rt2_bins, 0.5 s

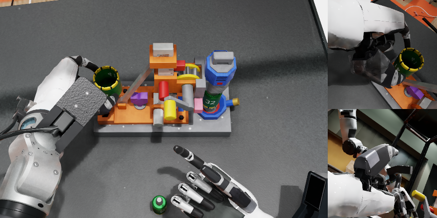R 259 -23 196, 30 45 84, 71 48 -51, 49, tips 11 73 185, 0 137 184, -11 82 116, -28 85 117, -46 87 119. L 434 81 89, 25 -68 -69, -93 -37 3, 40, tips 6 -74 186, -4 -132 181, -16 -83 118, -33 -83 117, -51 -87 118. Camera 94 36 769, 39 -5 -92, -14 -99 0

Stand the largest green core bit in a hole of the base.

0 128 128 128 128 128 128 108 128 128 128 128 128 128 128 128 128 128 128 128 128 128 128 128 128 128 129 128 127 255 128 128 128 128 128 128 128 128 128 128 128 128 128 128 128
